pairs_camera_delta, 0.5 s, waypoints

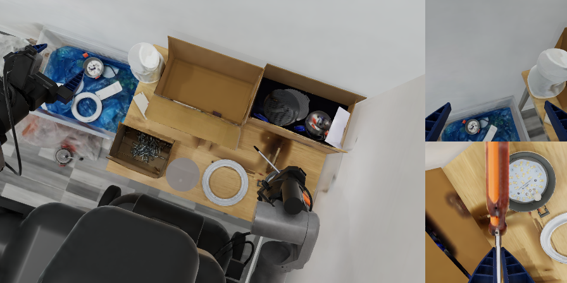R 171 82 1051, 14 -24 96, -74 62 26, 5. L -350 -186 954, 44 -64 63, 83 55 -3, 102. Camera 1199, 1 -7 -100

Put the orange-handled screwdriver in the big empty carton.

R: position x=-137 y=-125 z=-62 rotation rx=+11.3 ry=-9.7 rz=-12.9 grip=-5
